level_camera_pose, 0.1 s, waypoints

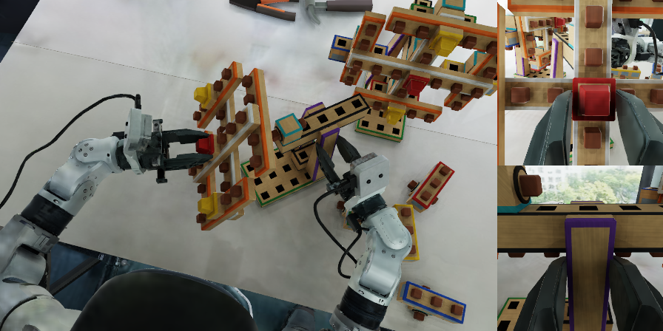R 133 544 261, -44 1 90, 90 0 44, 31. L -68 515 243, 100 -4 9, 9 -2 -100, 31. Camera 687, 0 92 38, 100 0 0
R533636315456501590590500544031 L483629311600496509509498400031

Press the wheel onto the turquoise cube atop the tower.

R534639315457504590590503543000 L483629313596479517516496401000
